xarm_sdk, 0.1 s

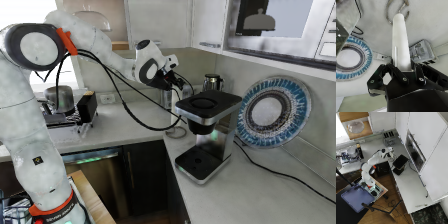R 697 61 307, 68 6 -73, -9 100 0, 58. Camera 26 -571 601, 61 66 -44, 72 -69 -2
arm.set_servo_cartesian([697.2, 60.8, 306.8, 180.0, 43.2, -175.1])
arm.set_gripper_position(565)

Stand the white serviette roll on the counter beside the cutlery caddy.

arm.set_servo_cartesian([690.8, 61.0, 364.5, 180.1, 42.7, -175.1])
arm.set_gripper_position(169)
